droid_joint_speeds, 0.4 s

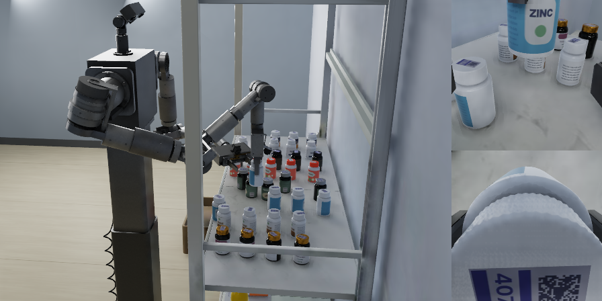R joints 159 -108 -101 -59 5 128 20, 498 -86 181, 1 0 -100, 6 -100 0, 50. L joints -89 -77 147 -114 -5 20 -2, 448 12 146, 52 -85 -14, -85 -52 1, 68. Camera 558 -1776 867, -10 93 -34, 99 10 0

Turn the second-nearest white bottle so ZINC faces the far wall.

[0.00, 0.00, 0.00, 0.00, 0.00, 0.00, 0.00, 0.56, -0.38, -0.52, 0.10, 0.72, -0.09, -0.09, 0.03, 0.15]
